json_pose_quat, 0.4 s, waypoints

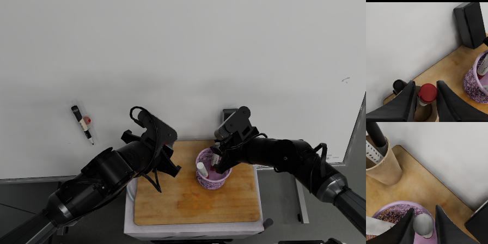R 264 -64 134, 38 54 -75, 71 -69 -14, 17. L 263 64 172, 60 -34 -72, -59 -80 -12, 20. Camera 14 15 813, 43 1 -90, -2 -100 -2
{"right": {"position": [0.264, -0.064, 0.134], "rotation": [0.196, -0.870, -0.343, -0.295], "gripper": 0.017}, "left": {"position": [0.263, 0.064, 0.172], "rotation": [0.064, 0.875, -0.311, 0.366], "gripper": 0.020}}

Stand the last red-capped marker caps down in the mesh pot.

{"right": {"position": [0.254, -0.072, 0.147], "rotation": [0.199, -0.871, -0.337, -0.298], "gripper": 0.034}, "left": {"position": [0.256, 0.064, 0.237], "rotation": [0.078, 0.875, -0.300, 0.371], "gripper": 0.009}}
